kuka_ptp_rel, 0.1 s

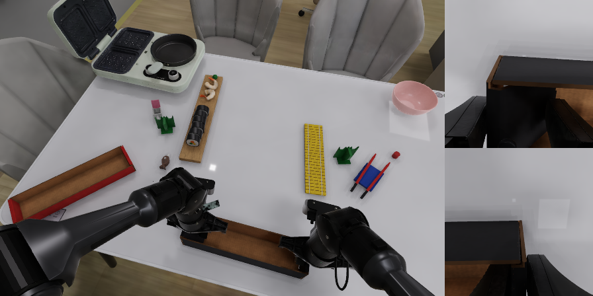R joints 27 98 -61 -2 55 32, 278 -155 40, 0 0 -100, -5 -100 0, 8. L joints -32 106 -68 -3 55 -29, 285 109 45, 0 -1 -100, -4 -100 1, 39. Camera 105 -3 695, 54 12 -83, 22 -97 0

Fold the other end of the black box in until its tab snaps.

R: GRIP(0.0)
L: PTP_REL {A1 -0.02, A2 0.02, A3 0.01, A4 0.05, A5 0.00, A6 -0.02}
L: GRIP(39.6)
